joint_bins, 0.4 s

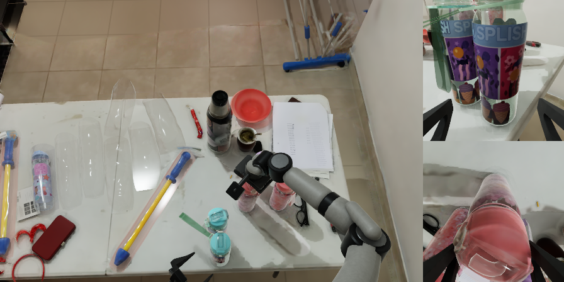R joints -59 31 -65 -82 -25 -6 -75, 498 -89 208, 1 0 -100, 68 73 0, 64. L joints 20 62 -44 -104 10 -45 1, 258 78 93, 66 -75 -7, -75 -66 -1, 87. Camera 20 31 1354, 48 1 -88, 0 -100 -1

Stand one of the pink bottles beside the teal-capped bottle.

120 134 128 120 136 129 123 156 128 128 128 128 128 128 128 249
